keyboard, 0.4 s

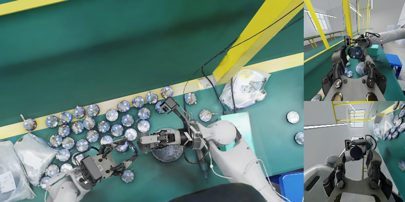R -32 957 61, -98 -19 -10, -18 98 -2, 65. L -62 951 39, 82 -24 51, 54 9 -83, 45. Camera 1176, 0 98 19, 100 0 0

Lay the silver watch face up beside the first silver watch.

R> a11 r3 s7 x1 L> x15
